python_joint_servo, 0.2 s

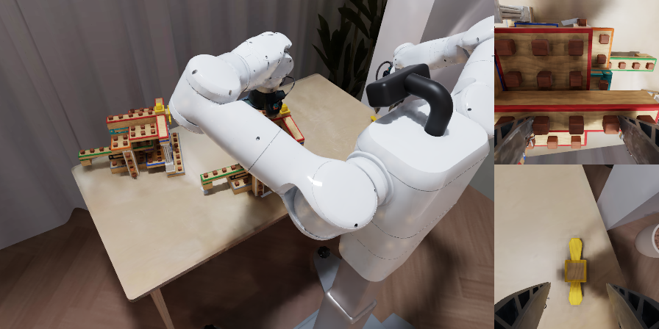R joints 33 -24 -78 -71 131 38 -6, 404 -570 81, 23 -10 -97, -37 -93 0, 54. L joints -29 -67 26 -96 3 -30 -64, 458 20 275, 27 -2 -96, 19 98 3, 78. Camera -238 542 957, 57 -40 -71, -58 -82 0
right.servo_j([0.583, -0.424, -1.370, -1.244, 2.280, 0.656, -0.099])
right.gripper.move(0.054)
left.servo_j([-0.498, -1.172, 0.447, -1.683, 0.050, -0.523, -1.120])
left.gripper.move(0.078)

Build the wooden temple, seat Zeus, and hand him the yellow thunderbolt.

right.gripper.move(0.055)
left.servo_j([-0.473, -1.195, 0.443, -1.670, 0.071, -0.506, -1.099])
left.gripper.move(0.037)
